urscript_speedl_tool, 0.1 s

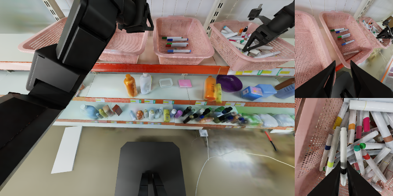R 454 257 406, -10 98 17, 86 0 51, 14. L -1 171 396, 59 63 51, 80 -35 -49, 38. Base. Camera 338, 0 87 50, 100 0 0

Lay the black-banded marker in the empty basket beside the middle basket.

speedl(in_tool([-0.026, -0.028, -0.104, -0.08, 0.13, 0.10]), a=5) # right
rq_move(255) # right
speedl(in_tool([0.024, -0.008, 0.017, -0.10, -0.13, -0.12]), a=5) # left
rq_move(159) # left
set_base([0.000, 0.000, 0.00])
